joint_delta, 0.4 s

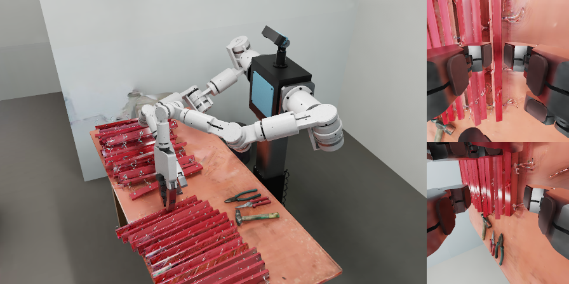R joints 156 -98 43 23 -84 73 4, 545 137 91, -13 83 -54, 6 -54 -84, 101. L joints -157 -115 154 -34 -35 101 -63, 624 185 46, 7 29 -95, 17 -95 -27, 30. Camera 871 1474 1298, -28 -78 -56, -94 34 0

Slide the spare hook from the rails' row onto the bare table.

R500500500500500500500499 L500500500500500500500507
